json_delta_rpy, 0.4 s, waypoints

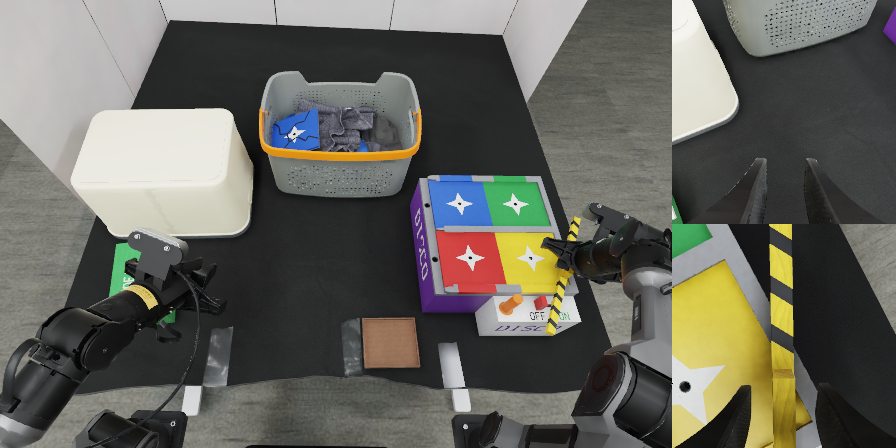R 307 -481 165, 28 -14 -95, -46 -89 0, 35. L 248 196 268, 70 -31 -65, -40 -92 0, 20. Camera -4 -7 857, 50 -2 -87, 1 -100 2

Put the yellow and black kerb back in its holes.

{"right": {"position": {"x": 0.0, "y": 0.0, "z": -2.0}, "rotation": {"roll": 0.2, "pitch": 0.4, "yaw": 0.0}, "grip": 0.09}, "left": {"position": {"x": 0.1, "y": 0.0, "z": -0.8}, "rotation": {"roll": 0.2, "pitch": -0.1, "yaw": -0.4}}}
